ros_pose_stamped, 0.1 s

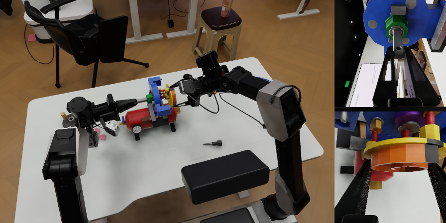R 431 -56 167, 30 77 -56, 89 -1 47, 65. L 441 95 171, 6 -100 3, 1 -3 -100, 11. Camera -51 109 805, 55 -16 -82, -27 -96 0
right_pose: {position: {x: 0.4307, y: -0.0564, z: 0.1667}, orientation: {x: -0.552, y: -0.691, z: -0.447, w: 0.137}}
right_gripper: {position: 0.0654}
left_pose: {position: {x: 0.4413, y: 0.0948, z: 0.1706}, orientation: {x: -0.020, y: 0.698, z: -0.716, w: 0.023}}
left_gripper: {position: 0.0111}

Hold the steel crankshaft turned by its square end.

right_pose: {position: {x: 0.4315, y: -0.0514, z: 0.1671}, orientation: {x: -0.553, y: -0.689, z: -0.448, w: 0.138}}
right_gripper: {position: 0.0241}
left_gripper: {position: 0.0000}
